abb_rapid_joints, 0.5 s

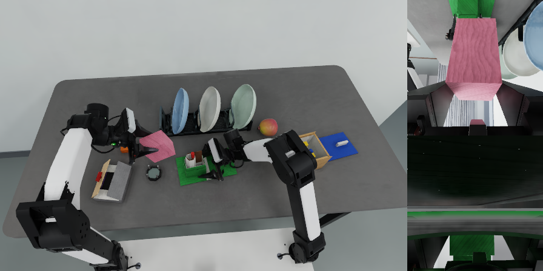R joints 25 128 67 4 -64 -53, 325 25 26, -17 92 -36, -98 -18 0, 73. L joints 0 92 83 -67 54 74, 324 167 232, 14 -81 -57, 98 18 -1, 52. Camera -85 25 878, 55 -3 -83, -6 -100 -1
T_ROB_R: MoveAbsJ [24.8,128.4,67.5,4.0,-64.0,-53.4], vmax, fine, tool0;
T_ROB_R: g_MoveTo 72.9;
T_ROB_L: MoveAbsJ [0.2,92.1,82.5,-67.0,54.4,73.6], vmax, fine, tool0;
T_ROB_L: g_MoveTo 52.1;

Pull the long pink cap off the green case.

T_ROB_R: MoveAbsJ [24.5,128.3,67.5,4.8,-65.1,-53.2], vmax, fine, tool0;
T_ROB_R: g_MoveTo 74.4;
T_ROB_L: g_MoveTo 37.8;
